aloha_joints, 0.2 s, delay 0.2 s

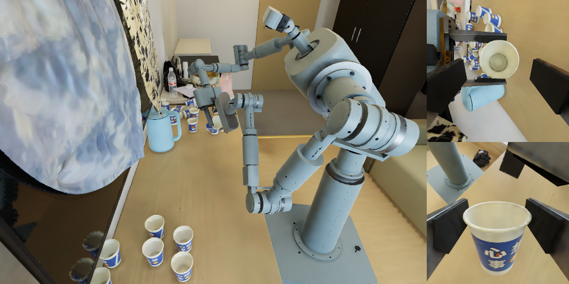R joints 14 56 32 -89 102 92 -89, 394 -151 234, -36 52 -77, 69 70 14, 68. L joints -152 -101 159 -121 -7 87 72, 378 -112 270, 29 -70 -66, -39 54 -75, 83. Camera 265 859 813, 12 -82 -57, -99 -14 0
[-2.660, -1.758, 2.774, -2.104, -0.114, 1.517, 1.250, 0.95, 0.238, 0.981, 0.557, -1.551, 1.773, 1.607, -1.546, 0.78]

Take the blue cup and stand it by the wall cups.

[-2.644, -1.794, 2.776, -1.933, -0.093, 1.377, 1.277, 0.95, 0.236, 0.977, 0.558, -1.545, 1.775, 1.608, -1.553, 0.75]
